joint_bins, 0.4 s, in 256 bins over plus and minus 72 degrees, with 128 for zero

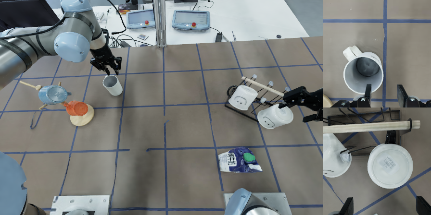R joints 53 -103 118 -103 -83 -3, 399 -466 220, 3 12 -99, -57 -81 -12, 87. L joints -91 -117 -81 -71 92 0, 664 246 170, 0 3 -100, 1 -100 -3, 39. Camera 224 -15 697, 41 4 -91, -2 -100 -5

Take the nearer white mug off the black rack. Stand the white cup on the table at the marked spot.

128 128 128 128 128 128 253 128 128 128 128 128 128 115
